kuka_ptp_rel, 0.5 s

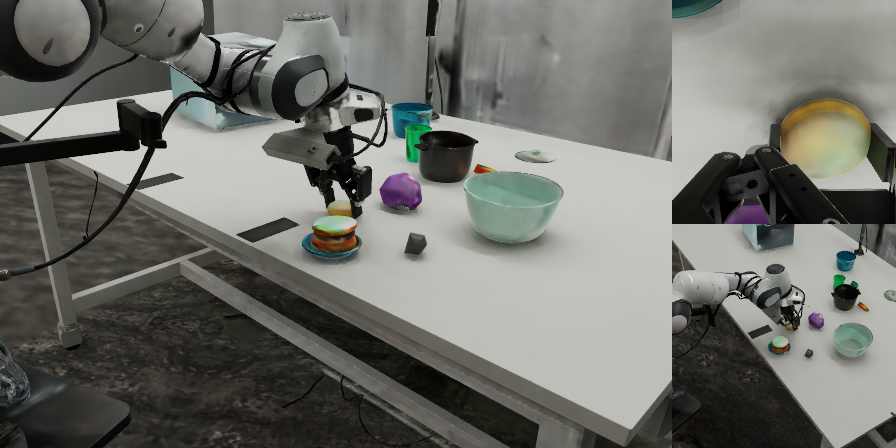R joints 75 70 1 -50 -2 135 2, 825 -208 14, 24 -6 -97, 25 97 0, 58. Camera -111 -648 430, 83 40 -40, 44 -90 0

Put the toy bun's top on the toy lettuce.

PTP_REL {A1 0.13, A2 0.58, A3 -0.18, A4 1.24, A5 -0.03, A6 -1.00, A7 0.09}
GRIP(18.6)
